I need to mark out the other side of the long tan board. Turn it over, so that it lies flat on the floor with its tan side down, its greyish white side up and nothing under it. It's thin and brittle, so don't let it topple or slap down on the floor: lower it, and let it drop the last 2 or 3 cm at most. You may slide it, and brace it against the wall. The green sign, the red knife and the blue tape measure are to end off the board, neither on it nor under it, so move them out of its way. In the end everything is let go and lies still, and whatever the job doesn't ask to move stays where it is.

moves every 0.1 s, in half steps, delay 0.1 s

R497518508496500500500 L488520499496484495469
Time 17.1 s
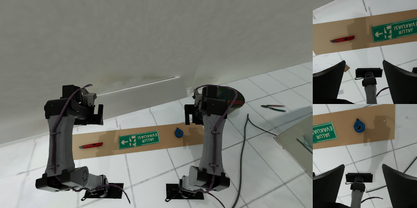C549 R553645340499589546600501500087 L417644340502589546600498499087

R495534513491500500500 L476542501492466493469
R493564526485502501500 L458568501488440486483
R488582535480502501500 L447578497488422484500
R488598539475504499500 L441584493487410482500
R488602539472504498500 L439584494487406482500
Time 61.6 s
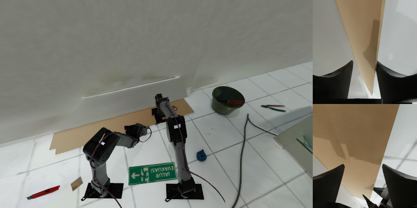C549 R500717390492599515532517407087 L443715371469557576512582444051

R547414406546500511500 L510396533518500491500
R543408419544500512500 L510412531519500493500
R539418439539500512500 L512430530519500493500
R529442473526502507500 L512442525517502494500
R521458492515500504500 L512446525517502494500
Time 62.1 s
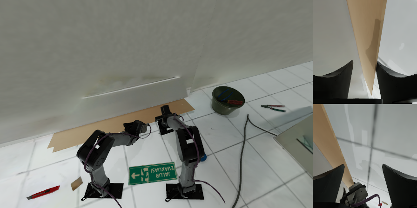C549 R506710370486592537531539413087 L443708372469556577513582445051

R512462512512500503500 L512446525515502495500
R512462514512502503500 L512446525515502495500
R512460516512502503500 L511450523515500495500
R512458516512502503500 L508464516511500495500
R510462515512502501500 L504486507
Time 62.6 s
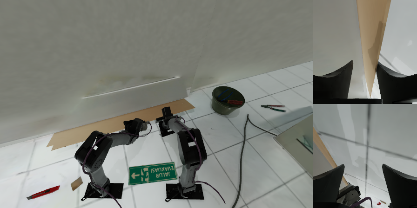C549 R507709369485591538531541414087 L444702375471553580515585449051

R505474511507500501500
R502488508 L502504499
R501494506 L500504500
R499494507 L500504500
R499494507 L500504500
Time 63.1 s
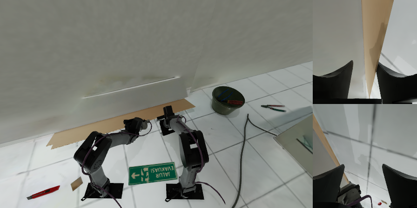C549 R508706370485590541530544415087 L444701376471552581515586451051

R499494507 L502504499
R498496505 L500504500
hold
L500504500
L502504499
L500504500
L500504500
L500504500
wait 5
R499502489508486494460 L499496503496500500460
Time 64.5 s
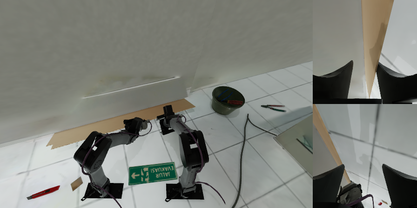C549 R507705371485589542530545416087 L444701376471552581515586451051

R499504480516474488460 L496490506490500498460
R500506464523456480460 L496482511488500495467
R500506446527446473460 L495478513490498494488
R500502445532438469461 L496476515491498491500
R499504443533436468482 L496484511485502492500
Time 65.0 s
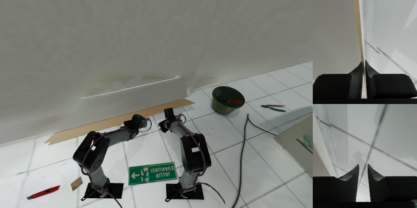C549 R508705368483584551549552430009 L444698378471557577517582445004

R493508441532432466500 L503472496480502490500
R492510439532432466500 L508462480474502488498
R491510440532430466500 L517450454469502486498
R491510440532430466500 L525442437468502485498
R490510438532430466500 L531438431468502485498
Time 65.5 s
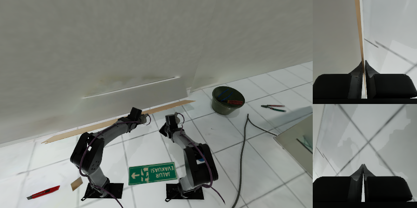C549 R509705360476575562579552467000 L443691375474573564522569431004

R490510438534430465500 L533438431470502484498
R488510439534430465500 L538444432472502483498
R489510441534430465500 L537448435472502483498
R489512441535430467500 L534450437472500483498
R489512441535428467500 L534454441473498482498
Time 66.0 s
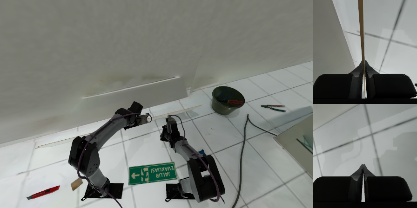C549 R509705352464566566592537512000 L448683359482590539527542413003

R486512440533428468500 L536462447473496482498
R487510442536428469500 L538472446472494483498
R485510443536428469500 L536484442465494484498
R487510442536428469500 L535490439463496484498
R487512442536428469500 L534494437463496484498
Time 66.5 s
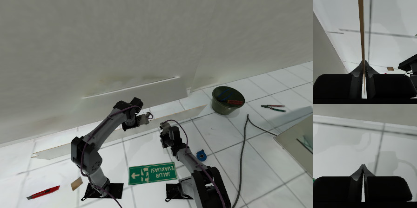C549 R508705343450561562583512555000 L452676348491598516531518407003

R488514439536428469500 L534496437463498483498
R478518437538430473500 L535504439463498483498
R467520438539432474500 L533514439463498484498
R434528443531448487500 L526518454472498489498
R411530455526464498500 L521520465482498491498
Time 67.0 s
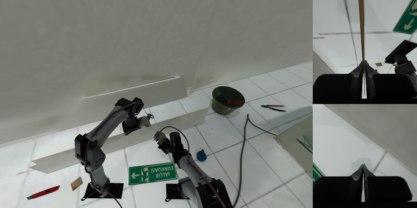C549 R505706335436556553554483583000 L456676339499600496532496405003

R406540457513484505500 L515522471486498494498
R417556458498500505500 L512526470487498495498
R426560463494510505500 L509520469487498495498
R431558467492514506500 L509514469488498497498
R435558472492516506500 L509508469488498497498
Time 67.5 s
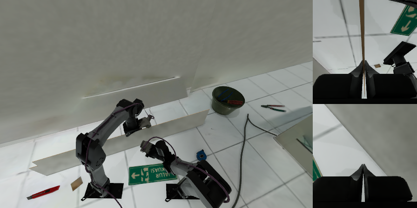C549 R481707329423541549539470587000 L457679338500600493532494406003

R439556476494516505500 L508508471488498497498
R449546487495516503500 L508508471488498497498
R453532500496514502500 L508508471488498497498
R457516512497512504500 L507508472490498498498
R461514510499510503500 L506504479492498497498
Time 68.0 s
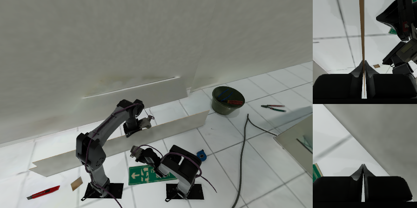C549 R466716326424540551543472586000 L458680337501600492533492406003

R461514508499508503500 L504502485495498498498
R462514505499506503500 L503502488
R477518507498506501500 L503502488
R487520506498506501500 L502502490
R500524504498506501500 L502502495
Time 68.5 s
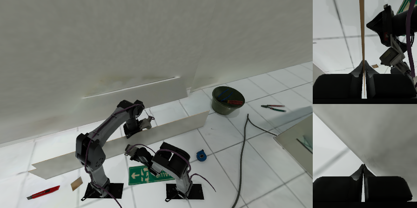C549 R459718329425539553545472585000 L458680336502599490533490406003

R504526505498506501500 L501502497
R507522501
R509522496496504497500 L501502497
R509522496496504497500 L503502496
R509522496496504495500 L503502496
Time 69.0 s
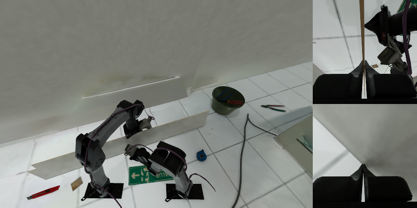C549 R457719330424536554546472584000 L458680336502600490533490406003

R511522495496504495500 L503502496
R511522495496504495500 L503502496
R511522495496504495500 L503502496
R511522495496504495500 L503502496
R511522495496504495500 L500506504497500499540
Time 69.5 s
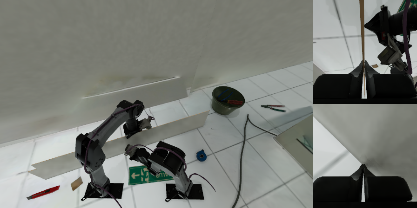C549 R457719330424536554546472584000 L458680336502600490533490406003

R511522495496504495500 L497508512497500499540
R511522495495504494500 L488512530504500503540
R513522494495504494500 L478514542506502508540
R513520494495504494500 L473514549508502512540
R513520494494504496500 L470512553511504513521
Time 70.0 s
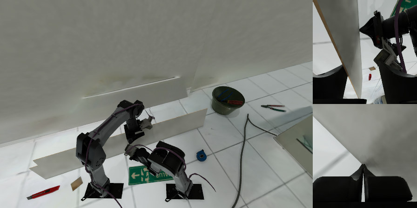C549 R457719331424535554546471584000 L460681335508599486534484407075

R513520494492504497500 L469512551511504513500
R513520494492504497500 L469510555511506513500
R513520494492504497500 L465514566510506511500
R513520494494504496500 L464516573512506510500
R513520494495502494500 L462518577509506509500
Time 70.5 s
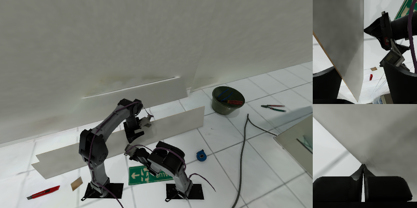C549 R457719331424535555547472584000 L458684339507598484535482408087

R513520494495502494500 L463520578509506509500
R513520494495502494500 L464526580508506507500
R513520494495502494500 L464530578506508508500
R512520492495502494500 L465534575505508506500
R513520494495502494500 L464536573505508506500
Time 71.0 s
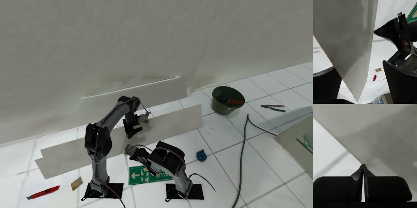C549 R457719331424535555547472584000 L455689349508598481535479409087

R513520494495502494500 L467540569505508506500
R513520494495502494500 L468544567503508505500
R513520494495502494500 L469548564503506505500
R513520494495502494500 L472550561504506505500
R513520494495502494500 L474550553504506505500
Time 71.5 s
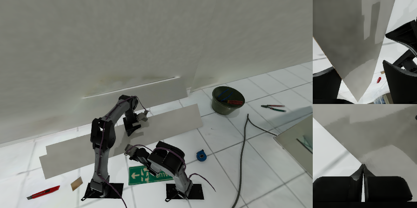C549 R457719331424535555547472584000 L452698357509597477534475409087

R513520494495502494500 L476552547503506505500
R513520494495502494500 L479552544503506505500
R513520494495502494500 L481554538500506504500
R513520494495502494500 L483548533500504504500
R513520494495500494500 L485546528500504504500
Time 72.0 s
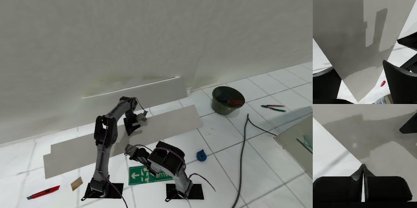C549 R457719331424535555547472584000 L450708363510596475534473410088

R513520494495500494500 L485542525
R512520492495502494500 L487540520500504504500
R512520492495502494500 L487534520
R513520494495500494500 L487532520
R513520494495502494500 L486526520
